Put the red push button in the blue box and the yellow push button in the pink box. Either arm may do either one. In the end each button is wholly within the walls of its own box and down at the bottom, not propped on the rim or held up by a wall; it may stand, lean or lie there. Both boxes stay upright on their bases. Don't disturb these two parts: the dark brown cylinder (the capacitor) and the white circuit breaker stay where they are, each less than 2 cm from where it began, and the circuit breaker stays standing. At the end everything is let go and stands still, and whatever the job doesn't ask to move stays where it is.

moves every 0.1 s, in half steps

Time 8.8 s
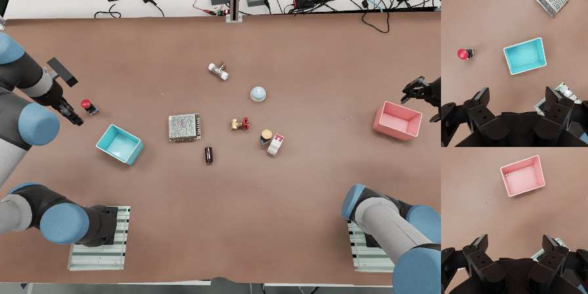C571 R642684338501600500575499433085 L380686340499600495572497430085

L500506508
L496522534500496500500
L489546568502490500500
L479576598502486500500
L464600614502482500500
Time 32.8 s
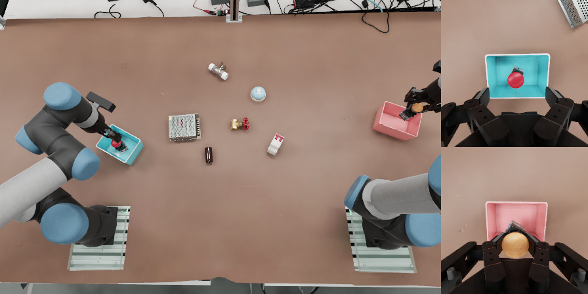C571 R671723360500600500592500460032 L392724337500600500587500452085

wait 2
R500514498
R500526498
R502536498
R502536498
R502536498
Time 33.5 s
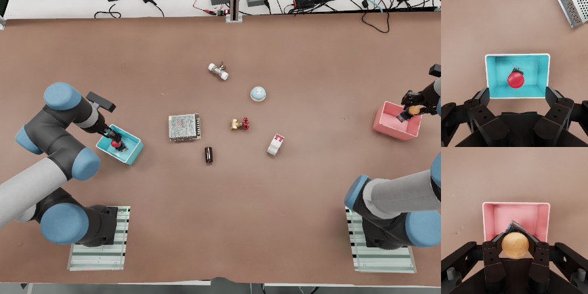C571 R671728359500600501591500460032 L392724337500600500587500452085

R500536498
R500536498
R500534498
R500530498
R500528498
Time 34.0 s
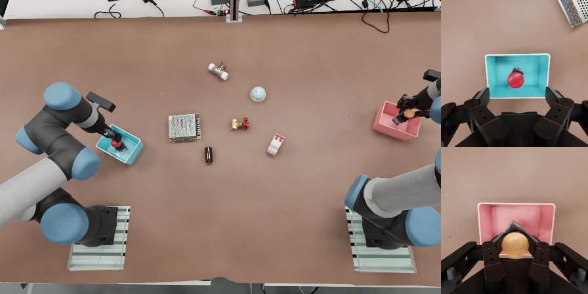C571 R671735359500600501591500460032 L392724337500600500587500452085

R500526498
R500526498
R500524498
R500522498
R500518498
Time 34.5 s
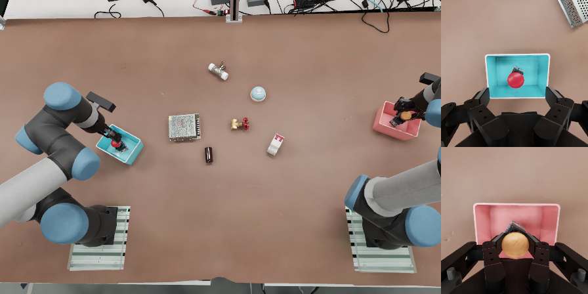C571 R671739359500600501591500460032 L392724337500600500587500452085

R500516498
R500516498
R500516498
R500514498
R500514498
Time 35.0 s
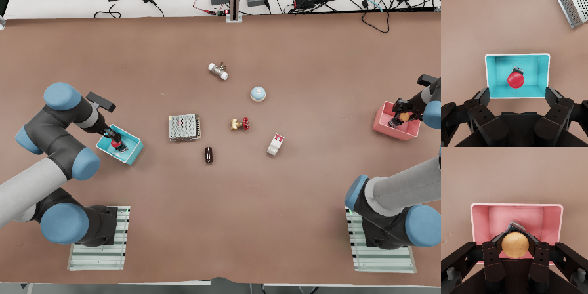C571 R671742359500600501591500460032 L392724337500600500587500452085

R500512498
R500512496
R500510496
R500510498
R500510498
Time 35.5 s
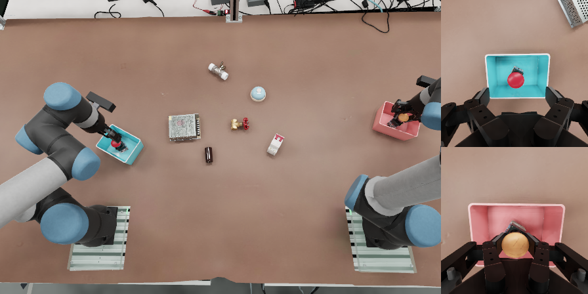C571 R671743359500600501591500460032 L392724337500600500587500452085

R500510498
R500510498
R500510500
R500510498498500500490
R500510498
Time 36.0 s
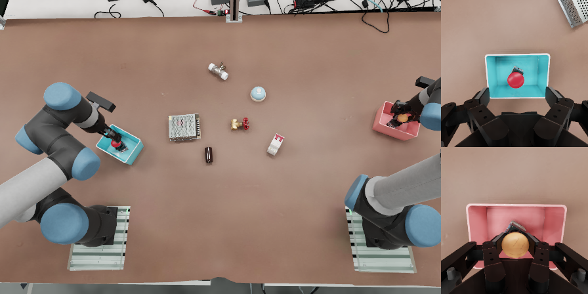C571 R671745359500600500591500460032 L392724337500600500587500452085

R500510498
R498510500
R498508498
R498506498
R500504498
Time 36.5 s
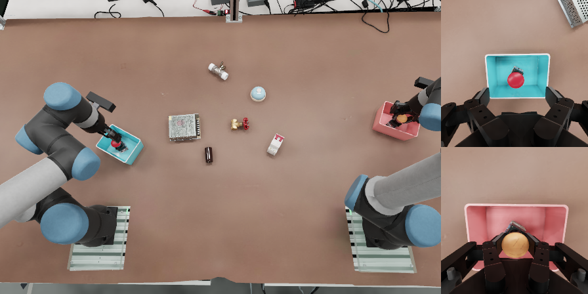C571 R671746359500600500591500460032 L392724337500600500587500452085

hold
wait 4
R500500500500500500540
R500500500500500500540
R500498500500500500540
R500494500500500500540
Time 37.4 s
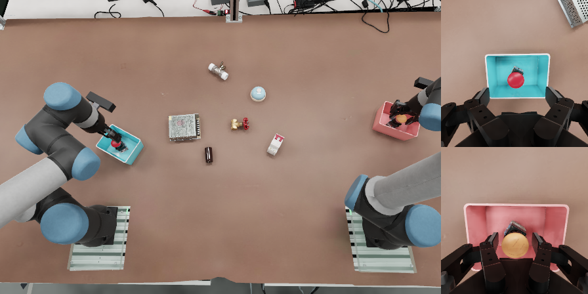C571 R671746359500600500591500460059 L392724337500600500587500452085

R500458500500500500532
R500422500500500500519
R502386502500500500507
R502376502
R502414504
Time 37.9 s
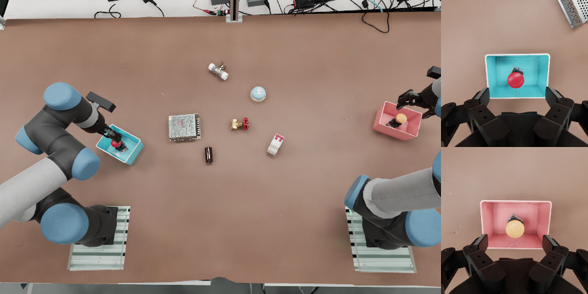C571 R671728359499600499591500460085 L392724337500600500587500452085

R502460502
R502496502
R500496502
R500496502
R500496502
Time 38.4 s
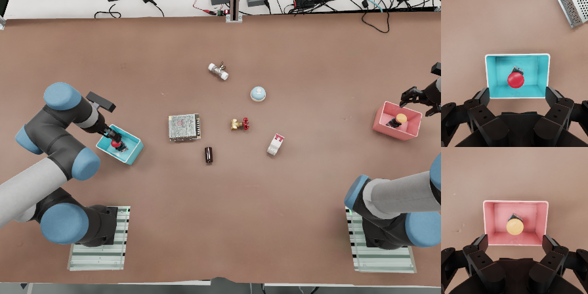C571 R671725359500600499591500460085 L392724337500600500587500452085

hold
hold
hold
hold
hold
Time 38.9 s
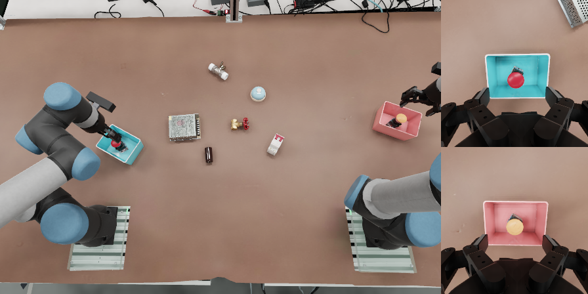C571 R671725359500600499591500460085 L392724337500600500587500452085

hold
hold
hold
hold
hold
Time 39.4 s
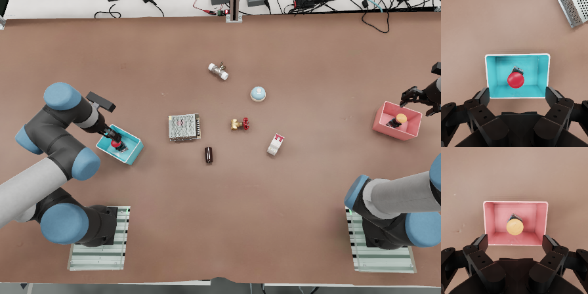C571 R671725359500600499591500460085 L392724337500600500587500452085

done
